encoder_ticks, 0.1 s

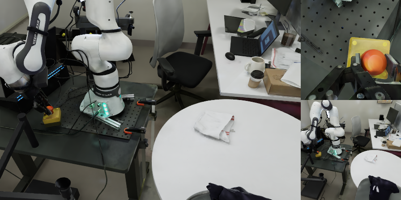R joints -80 -17 -70 -159 -20 130 20, 164 -230 219, -18 31 -93, 87 49 0, 40. Camera 874 427 984, -74 -19 -64, -23 97 -1
1133,1853,1251,240,1824,3526,2272,40

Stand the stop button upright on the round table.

1096,1819,1282,237,1800,3512,2308,0
